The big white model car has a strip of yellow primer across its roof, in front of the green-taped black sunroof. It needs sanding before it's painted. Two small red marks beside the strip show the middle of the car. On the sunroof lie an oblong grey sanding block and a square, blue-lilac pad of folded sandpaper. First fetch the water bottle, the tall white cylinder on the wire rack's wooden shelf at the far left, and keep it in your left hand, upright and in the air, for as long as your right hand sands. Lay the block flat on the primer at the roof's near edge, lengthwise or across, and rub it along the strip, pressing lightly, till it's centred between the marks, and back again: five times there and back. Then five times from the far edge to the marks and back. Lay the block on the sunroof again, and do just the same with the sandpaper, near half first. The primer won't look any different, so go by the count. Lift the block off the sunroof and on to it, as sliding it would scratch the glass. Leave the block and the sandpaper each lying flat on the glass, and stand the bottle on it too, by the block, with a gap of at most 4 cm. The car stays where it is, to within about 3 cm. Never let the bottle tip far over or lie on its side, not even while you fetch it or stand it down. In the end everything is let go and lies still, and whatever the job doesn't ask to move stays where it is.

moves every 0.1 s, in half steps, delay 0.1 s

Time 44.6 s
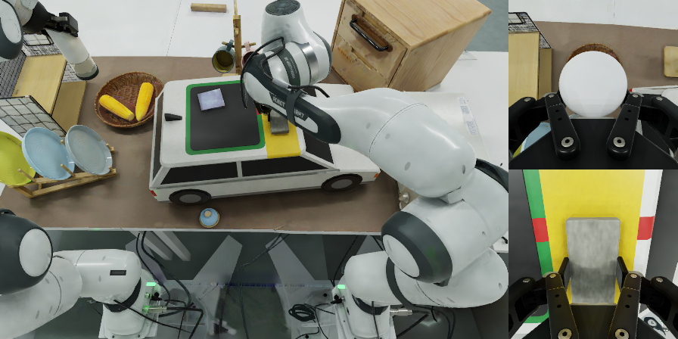C562 R513683390503600501600497508052e570611286 L371633427498582557600500504062e392612275

R507516424
R506516428
R506516436499496506490
R505516442499496506490
R506518448497496506490
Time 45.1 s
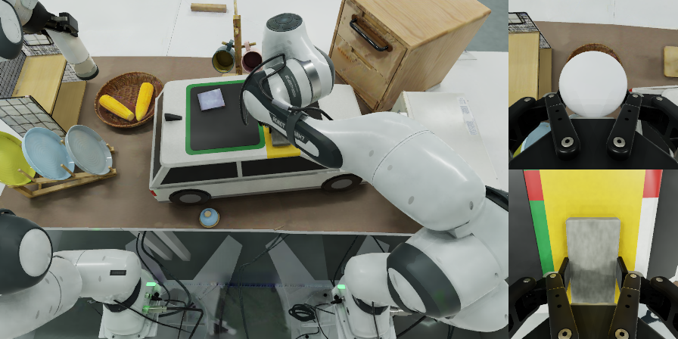C562 R513683382503600501600497508052e570611277 L371633427498582557600500504062e392612275

R505518454497496506490
R504518458497496506490
R504518458497496506490
R504518458497496506490
R502516458495496505490
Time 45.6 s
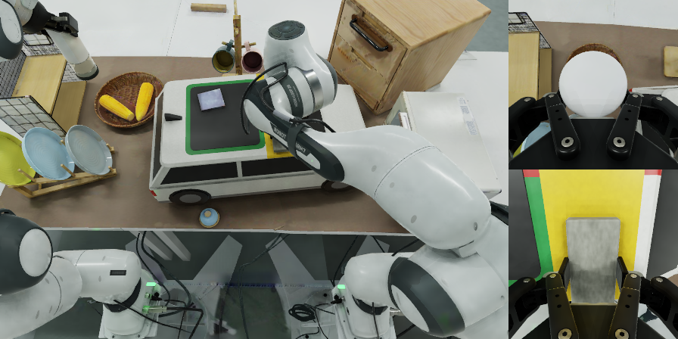C562 R514683377503600502600497508052e570612272 L371633427498582557600500504062e392612275

R501516464495498505490
R502516470495498505490
R501514474495498505490
R501514476495496505490
R500500500500500500490
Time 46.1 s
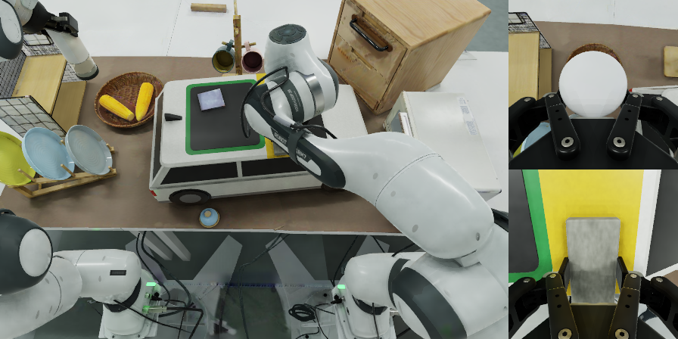C562 R514683376503600502600497508052e571612270 L371633427498582557600500504062e392612275

hold
hold
hold
hold
hold
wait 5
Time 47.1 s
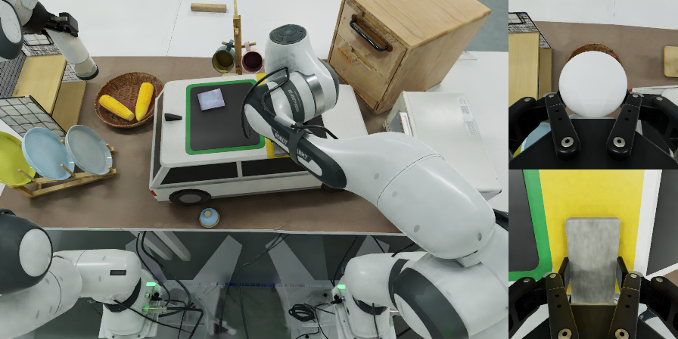C562 R514683375503600502600497508052e571612270 L371633427498582557600500504062e392612275

R500494502
R500488502
R501476506
R500462510
R495454534
R491450555
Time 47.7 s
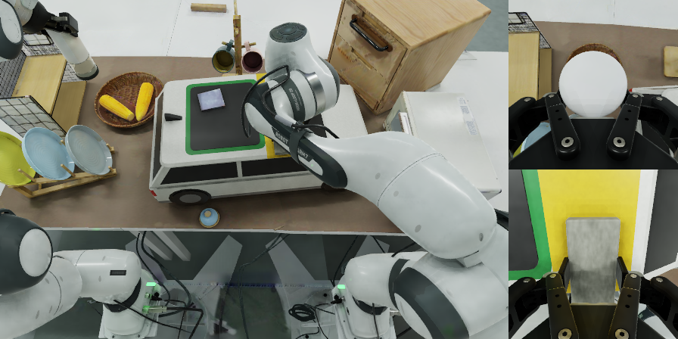C562 R515680377504600503600496508052e571612273 L371633427498582557600500504062e392612275

R488462581
R487474599
R486484603
R483488607
R481488606
